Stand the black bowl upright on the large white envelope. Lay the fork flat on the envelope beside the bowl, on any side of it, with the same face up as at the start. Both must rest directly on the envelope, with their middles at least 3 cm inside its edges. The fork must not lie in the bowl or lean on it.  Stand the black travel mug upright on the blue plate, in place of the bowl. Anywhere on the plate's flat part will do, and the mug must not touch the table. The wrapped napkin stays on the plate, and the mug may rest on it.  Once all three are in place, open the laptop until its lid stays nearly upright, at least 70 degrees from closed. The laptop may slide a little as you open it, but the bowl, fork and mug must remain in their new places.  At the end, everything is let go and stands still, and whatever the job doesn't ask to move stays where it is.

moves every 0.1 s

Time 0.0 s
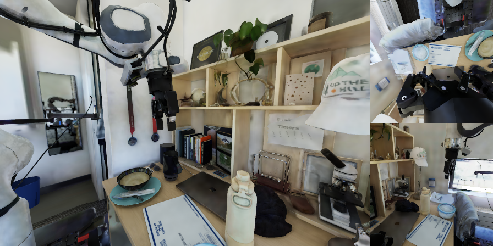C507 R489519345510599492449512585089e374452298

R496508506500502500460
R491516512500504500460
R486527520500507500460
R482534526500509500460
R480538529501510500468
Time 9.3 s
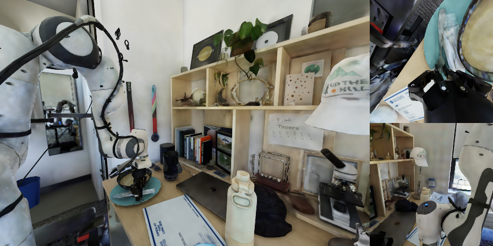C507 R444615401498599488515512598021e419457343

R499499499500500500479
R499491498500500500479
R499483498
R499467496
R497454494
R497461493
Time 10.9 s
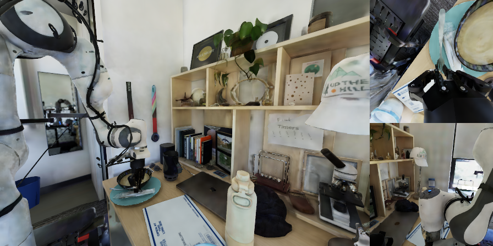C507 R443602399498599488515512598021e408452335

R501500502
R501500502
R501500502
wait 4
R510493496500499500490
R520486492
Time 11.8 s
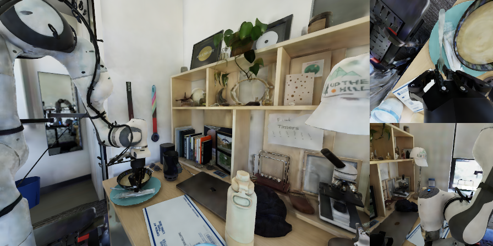C507 R444602400498599488514512598021e408451334

R533483487501495500490
R542482483502491500490
R544484480503489500490
R545489479504486500490
R544494479504483500490
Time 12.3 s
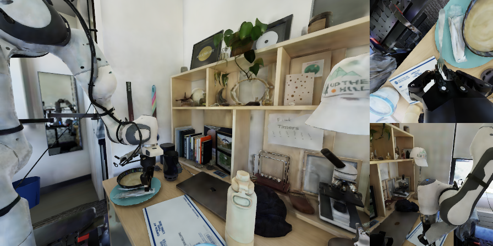C507 R459597394497599490502510600021e409451331

R539497482504484500490
R540499483505483500490
R542501485506482500490
R540503487506484500490
R542505487506483500490
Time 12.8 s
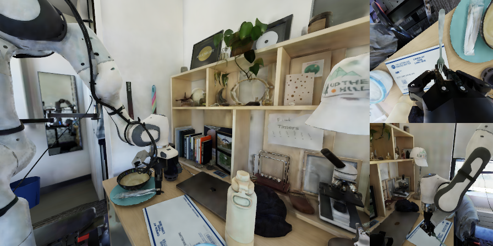C507 R474596386497600495481505598021e413451329

R544507487506482500490
R542507489505484500490
R544507488505483500490
R546507488505483500490
R543507489505484500490
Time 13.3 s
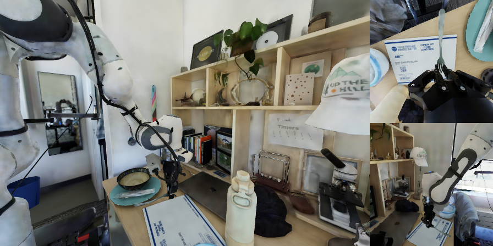C507 R489596381496600500460499592021e419453329

R545508487505483500490
R546509486505482500490
R542508487504483500490
R539519488504485501490
R535528490503487501490
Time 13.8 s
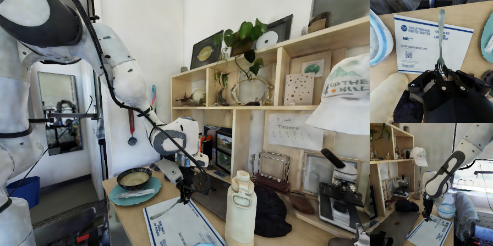C507 R503598375496600505442493581021e428457329

R531534491503488501490
R523529495502492501490
R516529498501495500490
R511527502
R508526503
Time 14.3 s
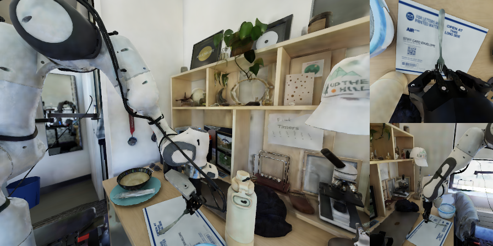C507 R508608373492599506436490576021e438462330

R506524502
R506521501
R506518501500500497490
R506516500500500497490
R506515500500499497490
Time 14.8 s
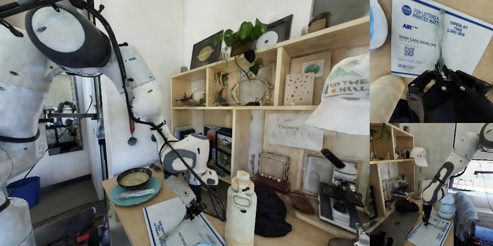C507 R508614373492599507436489576021e442465331

R506515500500499497490
R506514500499499497490
R506511499
R506508499
R506506499499499497490
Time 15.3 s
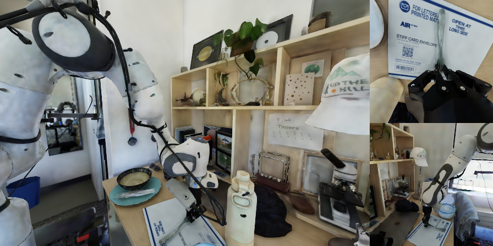C507 R508616373492599507436489576021e443467331

R506505499499499497490
R506505499499499497490
R504505499
R503504499
R501502499
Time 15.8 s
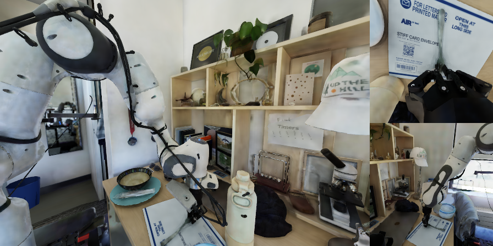C507 R510618373494600507435491576021e444467332

hold
hold
hold
R500498500500501500514
R500498500500501500512
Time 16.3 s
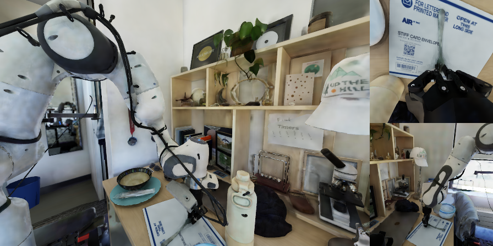C507 R510618373494600506435491575025e444467332

R500498500500501500512
R499498500500501500505
R498484500
R498470500
R484453505502504501500
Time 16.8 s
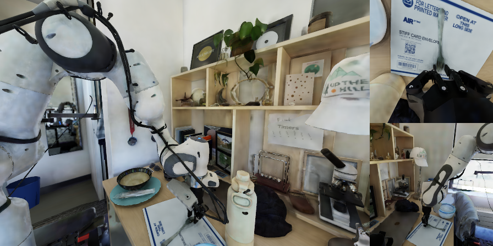C507 R511615374495600507435492576033e442466332

R467441510504506503500
R452450515506509504500
R441462515507510505500
R437476513507510505500
R448487506506508505500
